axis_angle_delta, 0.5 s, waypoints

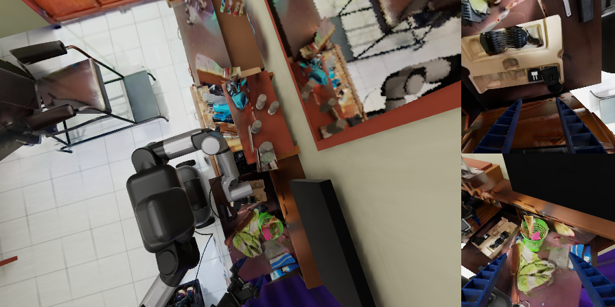R 240 -420 337, 74 30 -60, 37 -93 0, 102. L 312 -52 132, 3 4 -100, -94 35 -1, 56. Camera 300 3 1360, 3 11 -99, 93 -36 -1

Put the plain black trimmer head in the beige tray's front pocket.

done
